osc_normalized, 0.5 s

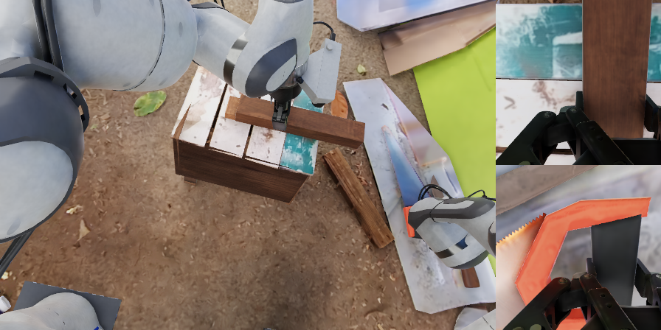R 425 -690 -249, 7 -20 -98, -100 -4 -6, 40. L 541 -95 40, -5 -28 -96, -100 4 4, 55. Camera 148 45 732, 34 -11 -93, 19 -97 18

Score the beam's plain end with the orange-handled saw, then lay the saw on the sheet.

[0.001, 0.001, -0.090, 0.000, 0.000, 0.000, 0.99, 0.000, 0.000, 0.000, 0.000, 0.000, 0.000, 0.66]
